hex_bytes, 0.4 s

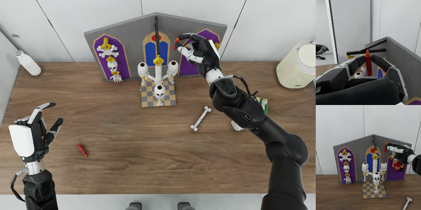R 59 522 450, -97 -8 25, 25 0 97, 10, tips -7 141 175, -4 170 170, -12 129 110, -34 125 105, -51 127 109. L -319 616 248, 58 32 75, -9 -89 45, 50, tips 56 120 171, 51 192 164, 41 131 105, 62 128 97, 78 128 96. Camera 849, 0 91 41, 100 0 0

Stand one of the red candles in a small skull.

6737C2839805742851FFF80080080080080080080080080080080080080080080080080080080080080072C800800800800800800800800800800800800800800800
